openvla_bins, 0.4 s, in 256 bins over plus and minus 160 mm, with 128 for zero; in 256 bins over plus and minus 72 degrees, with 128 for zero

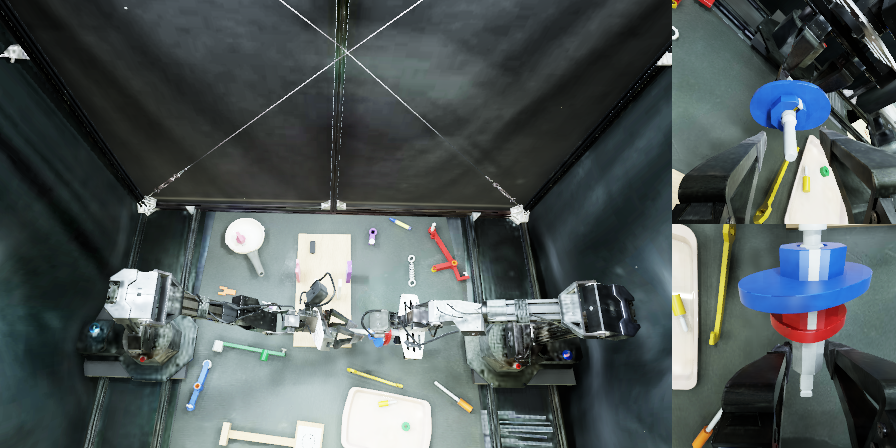R 155 282 1119, -28 41 87, 1 -90 44, 22. L 51 268 1091, 96 13 25, 20 33 -92, 42. Camera 1249, 2 -43 -90

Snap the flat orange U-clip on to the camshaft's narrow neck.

128 128 128 128 128 128 0 128 128 127 128 128 128 174
